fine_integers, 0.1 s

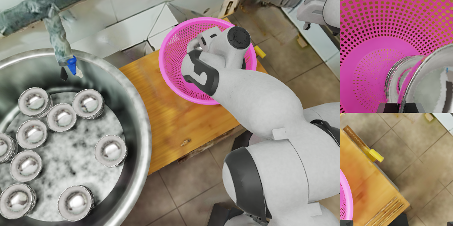R 39 -511 343, -1 -1 -100, -99 -13 1, 78. L 343 -378 157, 23 -20 -95, 73 -62 30, 6. Camera 313 110 995, 11 -27 -96, -93 -37 0
3915,-51065,34279,23453,-20624,9,7800,34316,-37774,15700,25900,11998,1763,556

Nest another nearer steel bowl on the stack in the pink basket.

3909,-51060,34277,23453,-20623,6,7800,34812,-39365,15118,25669,12150,1857,0
